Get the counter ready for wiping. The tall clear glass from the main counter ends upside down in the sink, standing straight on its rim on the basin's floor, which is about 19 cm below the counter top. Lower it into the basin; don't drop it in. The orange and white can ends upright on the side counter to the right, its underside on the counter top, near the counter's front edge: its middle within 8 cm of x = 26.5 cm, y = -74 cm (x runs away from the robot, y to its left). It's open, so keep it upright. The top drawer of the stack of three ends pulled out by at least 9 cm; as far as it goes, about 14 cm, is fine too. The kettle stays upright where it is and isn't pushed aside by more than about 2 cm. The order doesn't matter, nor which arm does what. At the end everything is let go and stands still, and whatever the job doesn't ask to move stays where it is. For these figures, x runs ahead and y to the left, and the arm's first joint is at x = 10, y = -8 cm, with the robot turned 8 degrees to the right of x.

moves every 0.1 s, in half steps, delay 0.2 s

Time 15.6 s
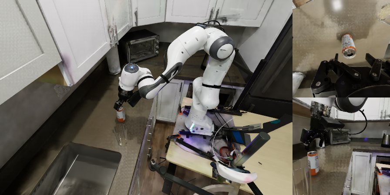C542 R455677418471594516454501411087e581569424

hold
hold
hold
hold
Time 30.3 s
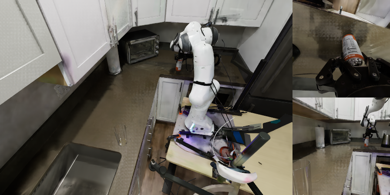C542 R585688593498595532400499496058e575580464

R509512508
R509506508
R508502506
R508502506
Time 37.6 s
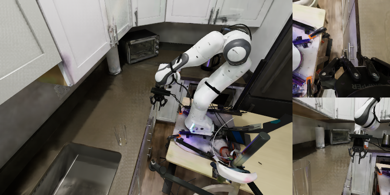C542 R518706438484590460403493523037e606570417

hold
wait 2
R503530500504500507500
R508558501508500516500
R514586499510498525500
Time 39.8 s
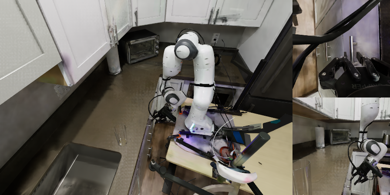C542 R512744437435573480424438519037e554580443

R483514504504498505500
R488508505504498505463
R488506505504498505463
R488504505502498506468
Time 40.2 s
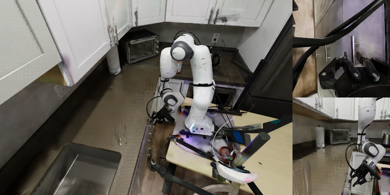C542 R510747437435573480424438519035e550583445

R488504505502498506478
R498508501501496502488
R498508501501498502488
R498508501501498502488
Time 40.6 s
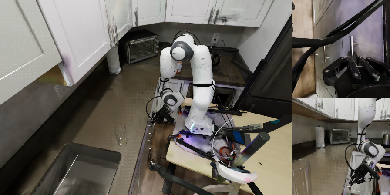C542 R509747437434572480425436519012e550583445

R498508501
R498508501
R498508501
R498508501
R522508498501498494490
R543510493498498488490
R568510488496498480490
R594510482494498471490
R616510477492498465490
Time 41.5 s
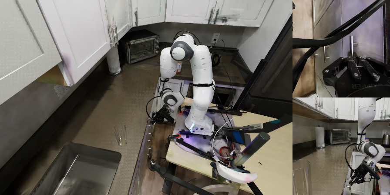C542 R509747437434572480425436518012e550583445

R629510474491498461490
R630510473490498459490
R629510474490500459490
R609510478490500466490
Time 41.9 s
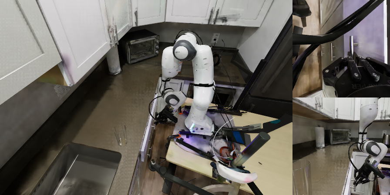C542 R518747435441578479419444519012e553581444

R590510483493500472490
R569510487494500477490
R555510491493500479490
R545510492493500482490
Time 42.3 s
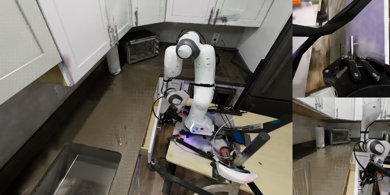C542 R529747433450583477414453520012e556579442

R539510494494500484490
R536510494496500485514
R536510494496500485513
R536510494496500485513
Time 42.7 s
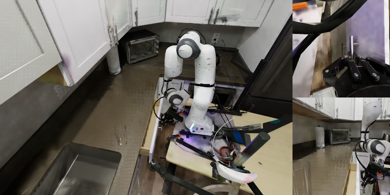C542 R531747432451584477413455520012e556579442

R527506496495500488500
R520504496496498493500
R519504498496498493500
R516504497
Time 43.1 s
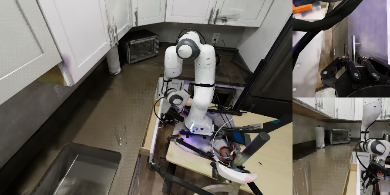C542 R533748432454586476412458521025e556579442

R512502498
R509502498
R507502499
R504502499
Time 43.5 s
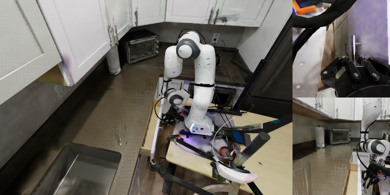C542 R535748432456586475411460521025e556579442

R516482516497498497500
R524462532492498494500
R530450558491498492500
R528442581491500495500
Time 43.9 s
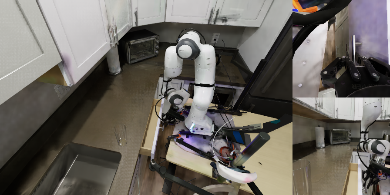C542 R536748432458586472410463521025e557578442

R522438596492502499500
R519438598492502499500
R511440595490502500500
R507442590488502502500
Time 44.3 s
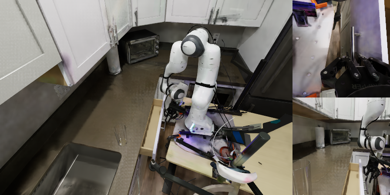C542 R543743442466587465406472519025e566575443

R495452566490504503500
R486422555489504499500
R483390548488504495500
R471352534491502489500e651472347
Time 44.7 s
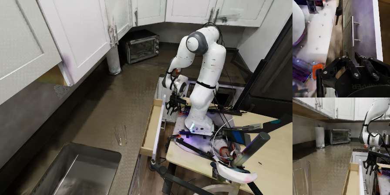C542 R548738455471587461405477520025e577572442

R464324522498502488500
R469356507501504494500
R461362478510496497500
R453368453515488496500
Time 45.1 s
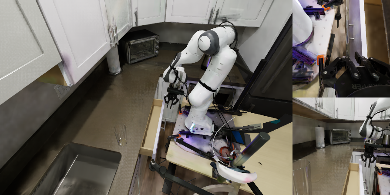C542 R546723462480588456403487519025e590569430

R436372426523476497500
R426372410530470499500
R420378397535464502500
R424382395535462502500
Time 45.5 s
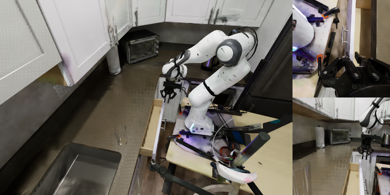C542 R537706459486592463401489512025e605571410

R426384395535462502500
R423384397534462503500e588562440
R422384399533460502500e561546460
R422386399531460500500
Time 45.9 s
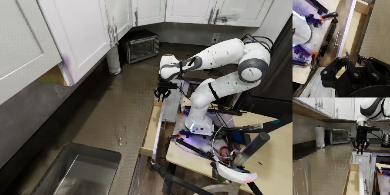C542 R524691445491598480401489491025e620579395

R423386397532460497540
R423388397530460496540
R423390397529460494540
R422390396531460493540
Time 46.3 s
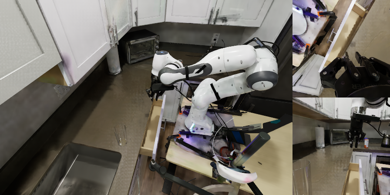C542 R511675433491600498405491470034e625584390

R448422421519472492539
R472454448506484492530
R496478473498492491520
R506490485495496491511
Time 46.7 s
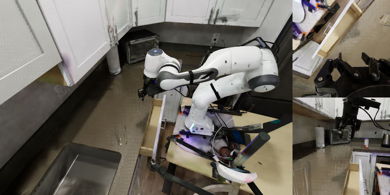C542 R499662421489598514412497453072e624584389

R510490487495498491500
R510488487495498491500
R507488489495498494500
R505490493
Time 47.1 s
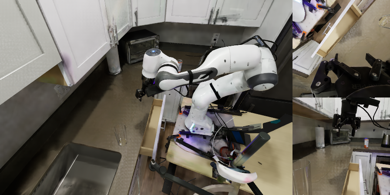C542 R499661419491599514413499452088e623583390

R503494497
hold
hold
hold
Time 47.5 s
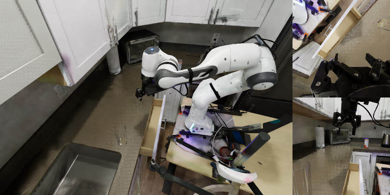C542 R499659418493599512412500452088e622582390

hold
R500502500503498500500e503500500
R498502504506496501500e504498507
R492502509513496503500e501492517
R483502511518494503500e500484531
R470502511524494507500e496478545
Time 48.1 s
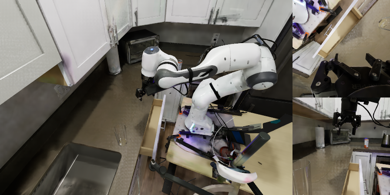C542 R499659419494599513413501451088e622582391

R455502506527492511500e490470557
R442502499530488517500e482466566
R429504486529484520500e474464573
R419506471529480523500e466464575
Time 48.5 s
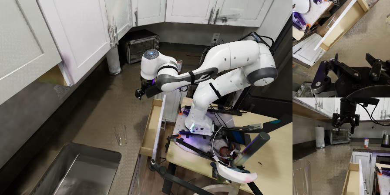C542 R497659423492596527416508447088e621580396

R414510452527474527500e457464574
R407514429524468529500e449466570
R407518406518462532500e443468565
R412524384514458530500e439472558
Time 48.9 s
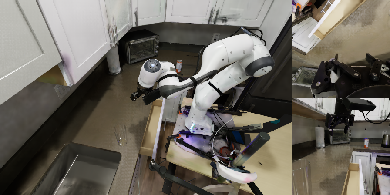C542 R487658421478588543422511438088e618575405

R422532365509454529500e434476549
R436538350504452527500e433480542
R451544340499450524500e433484535
R469548339495450519500e436488527
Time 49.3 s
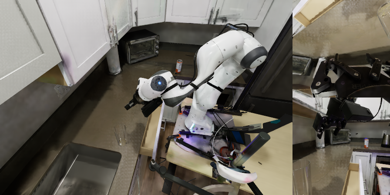C542 R474660406456578545436509423088e610571413

R485550344491452515500e440490518
R497548355490458510500e448494512
R507544373488464507500e455496508
R512536395488470505500e464498504
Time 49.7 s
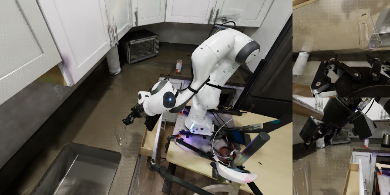C542 R469666386439571534457506410088e601569417

R510526421490480503500e476498502
R509516448490488500500e486500501
R506510464490492500500
R507506471490494500500
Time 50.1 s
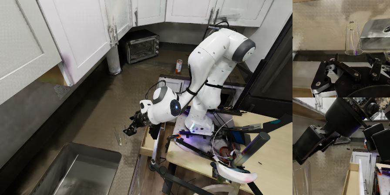C542 R470671373433570525470504405088e596569418

R507506474490496500500
R508506475490496500500
R508506475490496500500
R508504481493498501500
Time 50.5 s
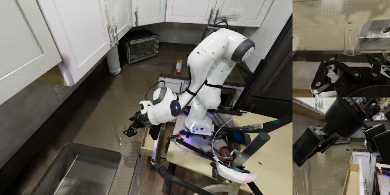C542 R470671372433570523471504404088e595569418

R507504489
R506504495
R504502499
R503502503
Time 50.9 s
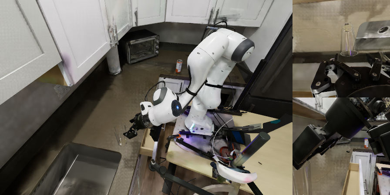C542 R470671369432571520472500404088e595569418

R503500503
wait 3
R486512509
R471524516
R453544518
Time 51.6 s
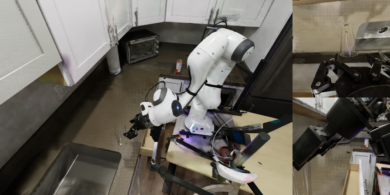C542 R471672369432571520472500404088e595569418

R438560520
R430566516
R427566509
R437550502
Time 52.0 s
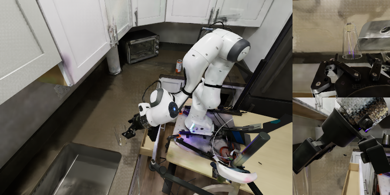C542 R466677373431570520472501404088e589569417

R449536498
R462520495
R471510496
R478502495
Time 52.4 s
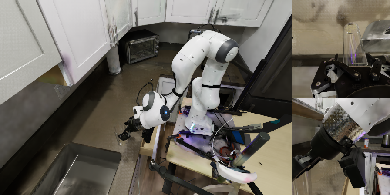C542 R460685375432571520472501404088e578570416

R482500497
R485498497
R485498497
R486498499498500501460
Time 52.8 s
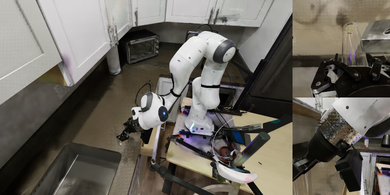C542 R458686374433571520472501404088e576571416

R486498499498500501460
R487498497498500501460
R492500499500500500460
R496500498500500500460
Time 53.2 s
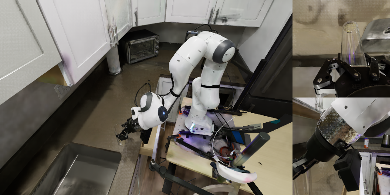C542 R457686374432571520472500404072e575571416

R497500497500500500460
R500500497500500500460
hold
hold
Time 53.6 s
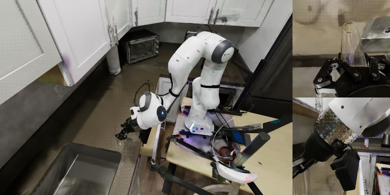C542 R456686374432571520472500404071e574571416

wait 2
R502486499
R503472500
R501446502
R501422502
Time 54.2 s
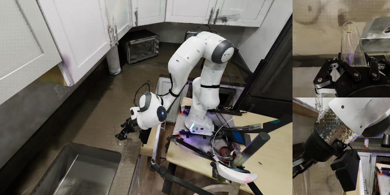C542 R456686374432571519472500404071e575571416

R501424504
R504436507
R506456508
R509470508
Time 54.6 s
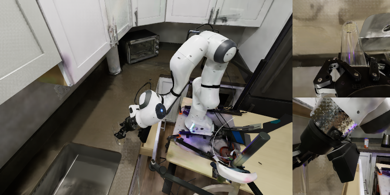C542 R456680373433571519471499404071e577570416

R509476508
R509476508
R509478508
R509484508
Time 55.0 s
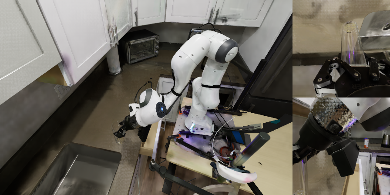C542 R455678373432571519471499404071e579570416

R508490506
R505498503
hold
R499504498
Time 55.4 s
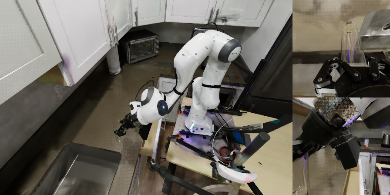C542 R457675374432571520472500404071e582570417

R496504498
R496502498
R496502498
R496502498
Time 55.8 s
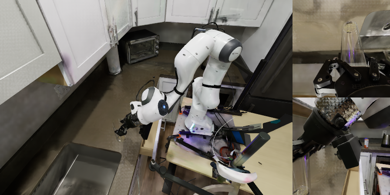C542 R457675374432571520472500404071e582570417

R497502497
R497502497
R497502497
R496502498
R496502498
R496502498
R496502498
R496500498
R496500498
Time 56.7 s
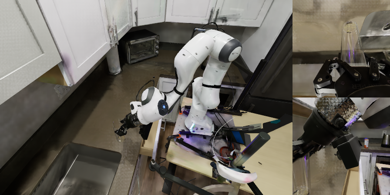C542 R457676374432571520472500404071e582570417

hold
hold
hold
hold
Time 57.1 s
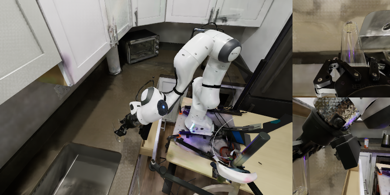C542 R457676374432571520472500404071e582570417

hold
R502500512493504495490
R505500522488510492490
R511502538477518485490
R514500551470524483490
R520500559466528481490
